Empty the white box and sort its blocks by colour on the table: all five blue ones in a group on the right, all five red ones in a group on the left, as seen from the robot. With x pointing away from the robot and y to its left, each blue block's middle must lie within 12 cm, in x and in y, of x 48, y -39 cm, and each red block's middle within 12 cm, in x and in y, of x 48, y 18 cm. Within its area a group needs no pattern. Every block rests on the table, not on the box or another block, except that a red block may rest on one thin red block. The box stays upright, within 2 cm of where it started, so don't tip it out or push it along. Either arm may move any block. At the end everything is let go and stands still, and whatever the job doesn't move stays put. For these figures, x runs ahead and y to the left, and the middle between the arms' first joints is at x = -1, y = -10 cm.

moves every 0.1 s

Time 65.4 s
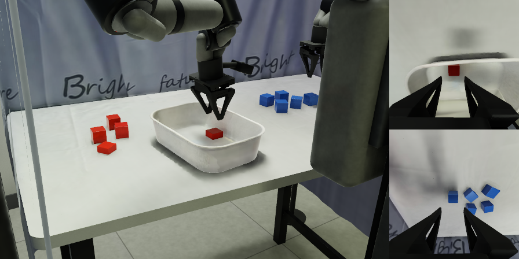C523 R589578528500600500407500462047e640494477 L510587468510599506551500414047e472514393

L503508499
L503503500
L503502499
L502502499
L502502499
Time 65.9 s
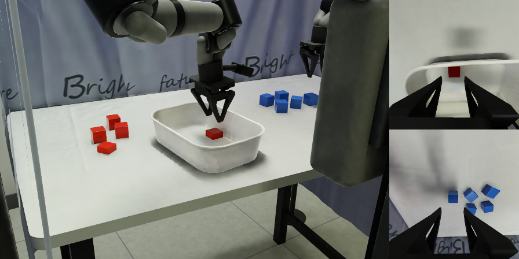C523 R589578528500600500407500462047e640494477 L511588468510599506551500414047e473515393

L502501499
hold
hold
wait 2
L500505499500499500500
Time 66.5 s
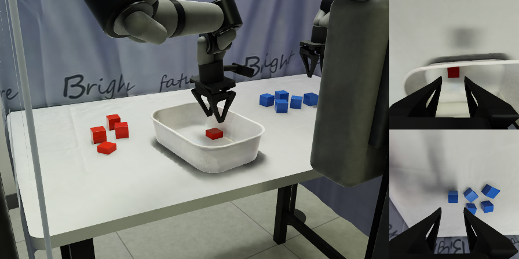C523 R589578528500600500407500462047e640494477 L511589468511599506551500414047e473515393

L500509499500498500500
L499516499500497499500
L499519500
L499518500
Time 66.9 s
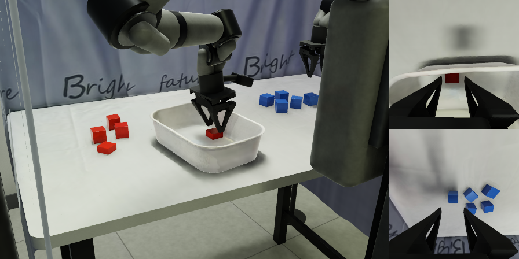C523 R589578528500600500407500462047e640494477 L511595467511599506553499415047e474519392

L499514501
L499508502
L499505502
L498502503501499501471
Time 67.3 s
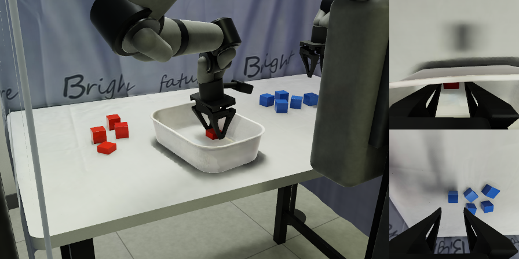C523 R589578528500600500407500462047e640494477 L511599467511599506553499415042e475521392

L498501502500499501471
L498500501500499500483
L498499500500499500490
L498500499500499500490
L499500500500499500490
L499494500
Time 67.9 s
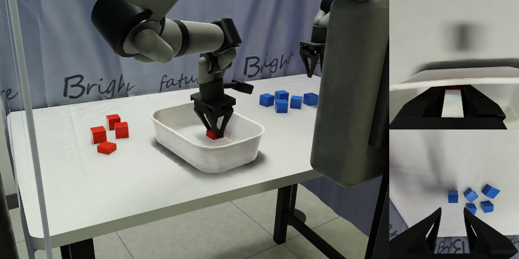C523 R589578528500600500407500462047e640494477 L512599467511599507553500415029e475521392

L499488500
L496477499
L494467498
L478462492
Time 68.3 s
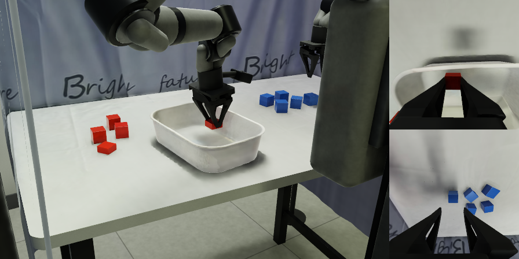C523 R589578528500600500407500462047e640494477 L510590467511599507553500415029e473515390

L462463487
L445473480
L440481476
L437491472
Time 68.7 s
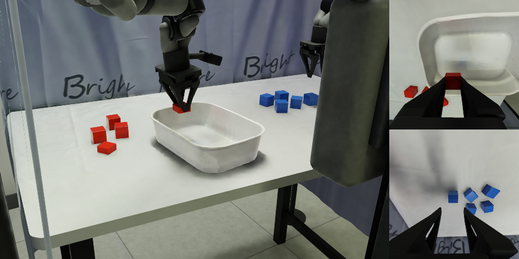C523 R589578528500600500407500462047e640494477 L489579461510599509553502415029e468502378

L438497472
L439505472
L437509471497499500490
L439512473
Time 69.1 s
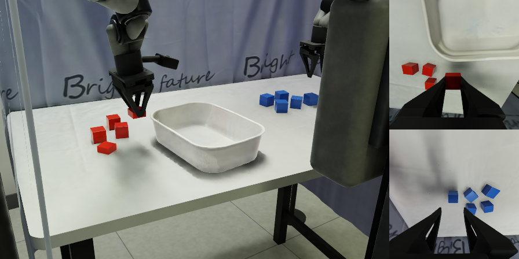C523 R589578528500600500407500462047e640494477 L464581453510599508552502415029e467494368

L442515474
L448519476
L454521478
L465523483
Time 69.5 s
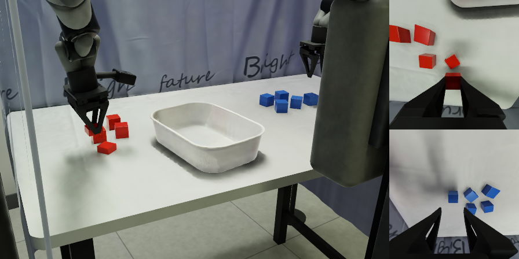C523 R589578528500600500407500462047e640494477 L442588444509599508554501416029e467495366

L471525487
L487525494
L495524497
L501518500
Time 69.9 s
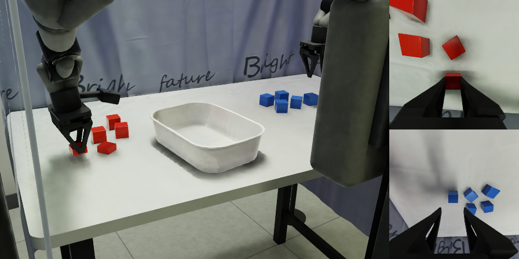C523 R589578528500600500407500462047e640494477 L436597441510599506554500416029e467501368

L501512501
L500504502
L498500502
L498498502
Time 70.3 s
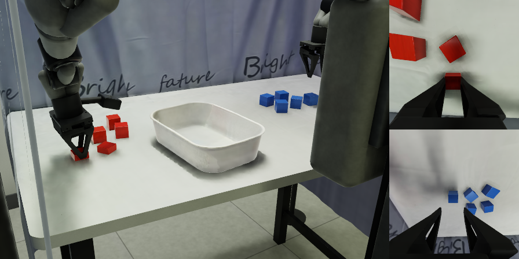C523 R589578528500600500407500462047e640494477 L436600441511599506553499415029e467503369

L498499502
L499499502
L499499501
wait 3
L500499500500500500520
L500499501500500500520
L500499501500500500515
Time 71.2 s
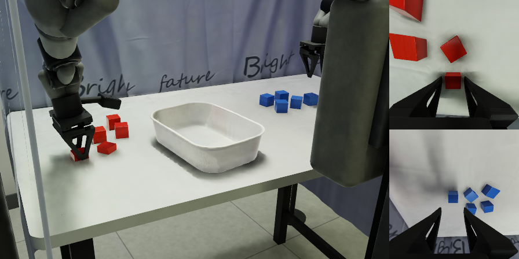C523 R589578528500600500407500462047e640494477 L436600441511599506553500415047e467503369

hold
L500496499
L500492499
L500482499
L502473501
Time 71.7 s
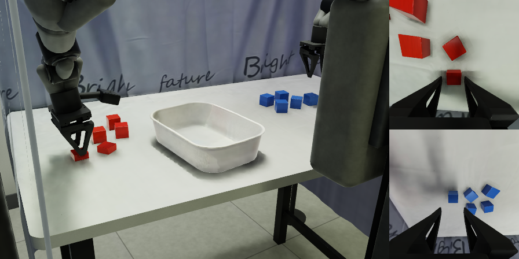C523 R589578528500600500407500462047e640494477 L436595442510599507553501415047e467500368

L503466497
L505465491
L505470489
L504474489
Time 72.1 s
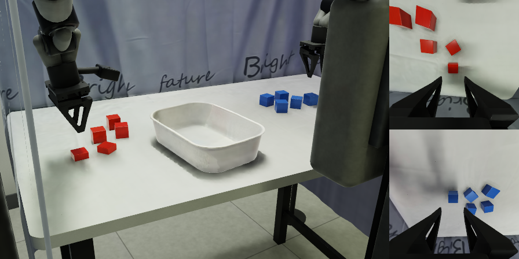C523 R589578528500600500407500462047e640494477 L436582440509599508553502415047e468491364

L505484491
L505491493
L504497495
L505500496
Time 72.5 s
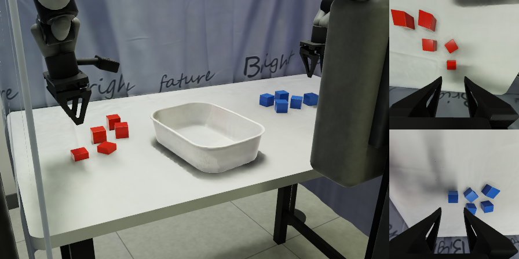C523 R589578528500600500407500462047e640494477 L437578439509599508553502415047e468487363

L504501497
L504501498
L504501498
L504501498
L503501499
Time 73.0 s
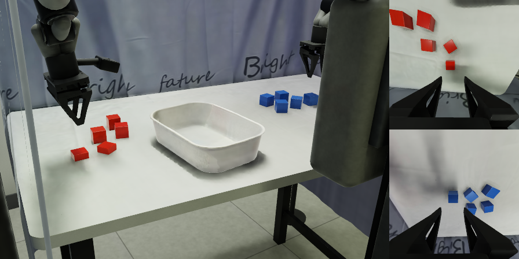C523 R589578528500600500407500462047e640494477 L437578438510599507553501415047e468487363

L502501499
hold
hold
hold
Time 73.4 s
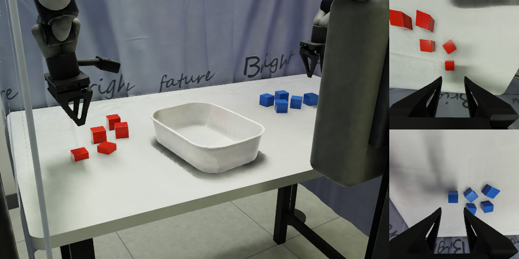C523 R589578528500600500407500462047e640494477 L438578438510599507553500415047e468487363

hold
hold
hold
hold
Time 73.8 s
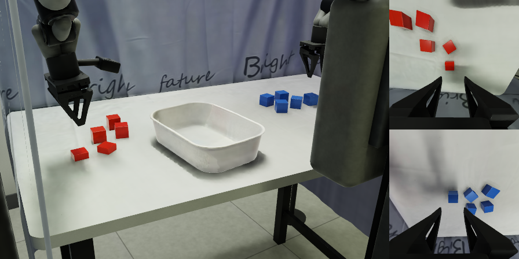C523 R589578528500600500407500462047e640494477 L438578438510599507553500415047e468487363

hold
hold
hold
hold
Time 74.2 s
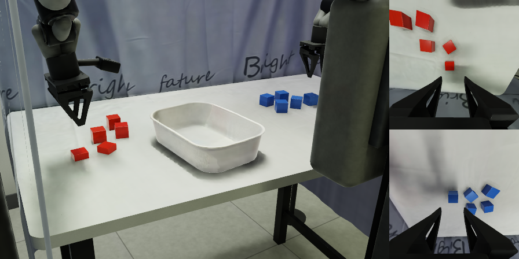C523 R589578528500600500407500462047e640494477 L438578438511599507553500415047e468487363

done
